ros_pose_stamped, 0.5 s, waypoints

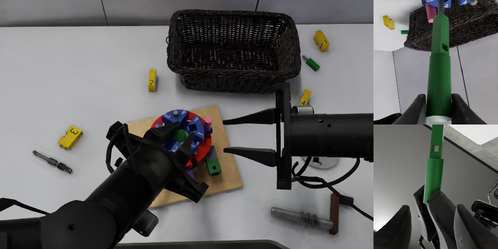R 226 -62 252, 15 95 -27, -84 -3 -55, 35. L 227 13 249, 77 -42 -47, 55 81 18, 17. Camera -9 9 698, 50 -1 -87, -1 -100 1
right_pose: {position: {x: 0.2259, y: -0.0616, z: 0.2519}, orientation: {x: -0.675, y: 0.422, z: 0.240, w: 0.555}}
right_gripper: {position: 0.0349}
left_pose: {position: {x: 0.2271, y: 0.0127, z: 0.2489}, orientation: {x: 0.297, y: 0.806, z: -0.075, w: 0.507}}
left_gripper: {position: 0.0175}

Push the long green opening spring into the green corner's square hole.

right_pose: {position: {x: 0.2273, y: -0.0618, z: 0.2552}, orientation: {x: -0.676, y: 0.419, z: 0.233, w: 0.559}}
right_gripper: {position: 0.0344}
left_pose: {position: {x: 0.2169, y: 0.0008, z: 0.2648}, orientation: {x: 0.365, y: 0.757, z: -0.034, w: 0.541}}
left_gripper: {position: 0.0000}
